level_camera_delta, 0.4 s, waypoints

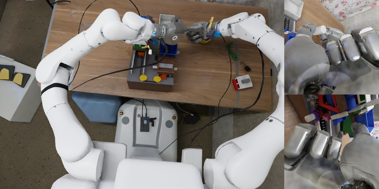R 183 813 484, -93 29 -24, -21 -93 -31, 27, tips -61 -143 236, -58 -178 236, -29 -143 139, -8 -144 134, 11 -149 126. L 133 711 453, 11 51 85, 99 -1 -13, 14, tips -61 154 218, -60 178 219, -33 153 124, -12 156 120, 8 161 112. Camera 1037, 0 98 20, 100 0 0

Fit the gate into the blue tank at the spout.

R500500500500500500502t500500500i500501500l500500500 L500512500500500500486i500500500r500500500
